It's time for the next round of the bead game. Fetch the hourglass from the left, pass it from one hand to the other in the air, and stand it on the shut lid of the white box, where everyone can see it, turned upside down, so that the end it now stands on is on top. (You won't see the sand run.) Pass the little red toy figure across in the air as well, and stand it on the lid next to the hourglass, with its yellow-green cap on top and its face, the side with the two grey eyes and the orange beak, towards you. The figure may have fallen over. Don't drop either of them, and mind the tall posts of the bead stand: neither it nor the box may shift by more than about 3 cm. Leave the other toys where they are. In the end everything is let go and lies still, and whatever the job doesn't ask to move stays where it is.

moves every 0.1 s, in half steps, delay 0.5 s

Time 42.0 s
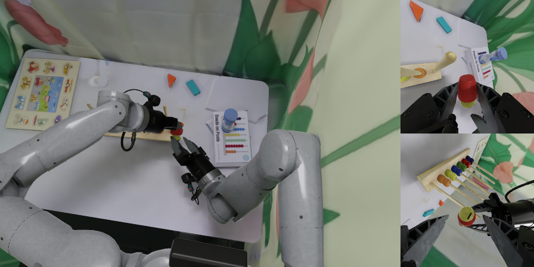C572 R483734323441512580451416476067e548654287 L484734329557581513582446479031e393662269

R493500505
R494500501
hold
hold
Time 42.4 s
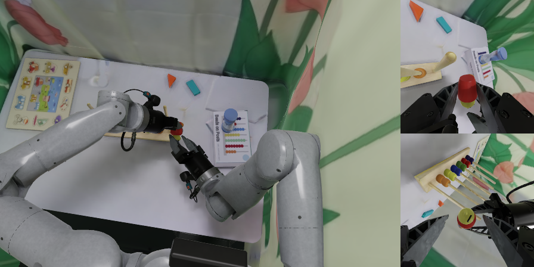C572 R482734324441512580451416476067e547654287 L484734329557581513582446479031e393662269

hold
hold
R498500498500500500460
R500500498500500500460
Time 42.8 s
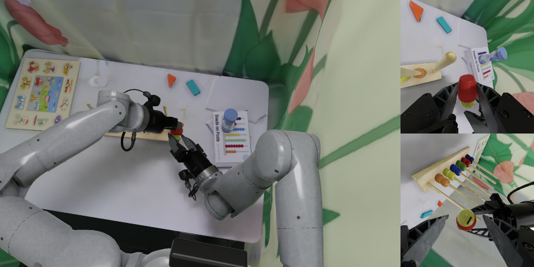C572 R481734325441512580451416476067e546654287 L484734329557581513582446479031e393662269

R500500498500500500460
R500500498500500500466
R500500498500500500470
R500500498500500500470
R500500498500500500470
L500500500500498500524
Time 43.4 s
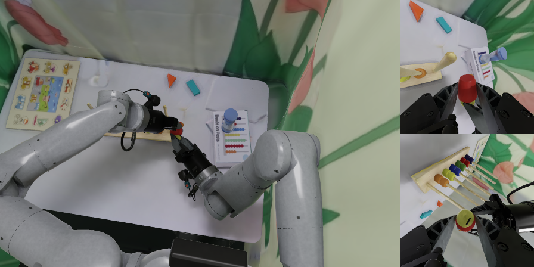C572 R481734325441511580451416476032e546654287 L484734329557581513582446479031e393662269

L498500500500498500524
L498500500500500500520
hold
hold
hold
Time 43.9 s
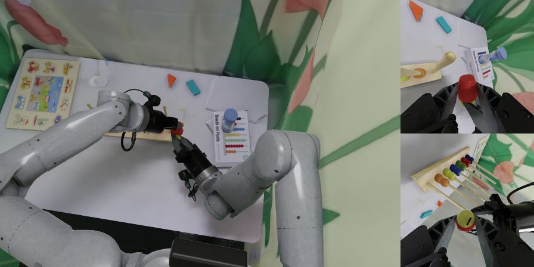C572 R481734325441511580451416476031e546654287 L484734329557581513582446479032e393662269

hold
R507500495498500500490 L492490499
R513498490496502502490 L486480496
R520498486494502503490 L484474496
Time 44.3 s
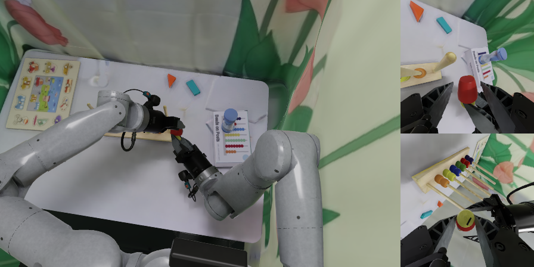C572 R481734325441512580451416476031e546654287 L484734329557581513582446479053e392661268

R522498488494502503490 L484474496
R519498492492502503490 L484474498500500500507
R514500498492504503490 L482474498500500500507
R512500499491504505490 L482476498
R512500499491504505490 L482476498
R514500500492502503490 L484474496
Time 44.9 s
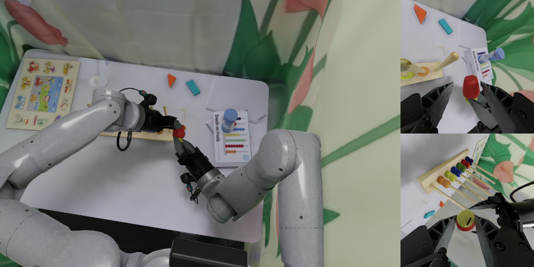C572 R483734323442513580452415479031e548653287 L481731328557581513582446479053e391660266

R512498499491502505490 L484474496
R514498500491504505490 L482474498
R514500500492504503490 L482476498
R512500501492504503490 L482476498500500500517
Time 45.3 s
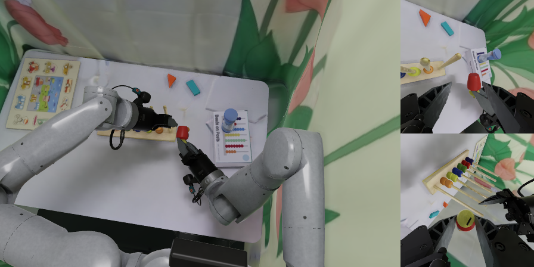C572 R486734322443516580454413485031e550652287 L478726328557581513582446480060e389658263

R510500501491502505490 L482476496500500500517
R510500501491502505490 L482474498500498500510
R512500501492504503490 L482476498
R512500501492504503490 L482476498
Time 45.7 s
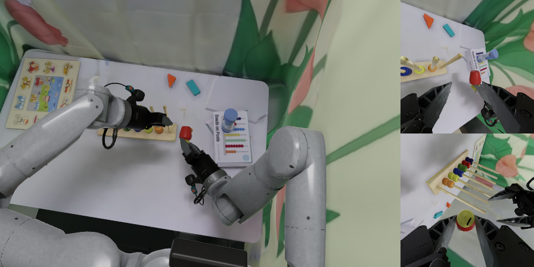C572 R488734321444520580456410491031e552650287 L474721327557581513582446480060e388656260

R512500501491504505490 L482476498
R512500503491502505490 L482474498
R510500501492502503490 L482476498
R520500502485506506490 L488482499
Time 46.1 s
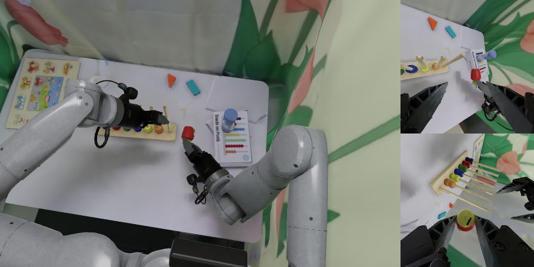C572 R490735321444523580459409498031e554648287 L471716326556582513582446480076e386655257

R528502503476510511490 L492488499
R526498505479508510490 L496494498
R526496505478508512490
R530498504476508513490
